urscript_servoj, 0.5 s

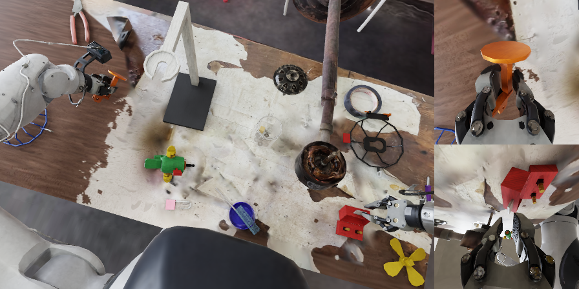R joints -101 48 67 -95 120 49 45, 324 -419 92, 0 44 -90, -100 0 0, 17. L joints 136 30 -115 -75 -20 -21 -36, 520 471 69, 43 -18 -89, -34 -94 3, 19. Camera 203 4 833, 27 7 -96, 26 -97 0
servoj([-1.7611, 0.8392, 1.1615, -1.6561, 2.0861, 0.8562, 0.7893]) # right
rq_move(218) # right
servoj([2.3704, 0.5179, -2.0108, -1.3064, -0.3562, -0.3743, -0.6217]) # left
rq_move(215) # left

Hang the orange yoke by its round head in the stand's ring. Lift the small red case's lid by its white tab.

rq_move(220) # right
servoj([2.2286, 0.3227, -2.0054, -1.5146, -0.2536, -0.4119, -0.5042]) # left
rq_move(255) # left
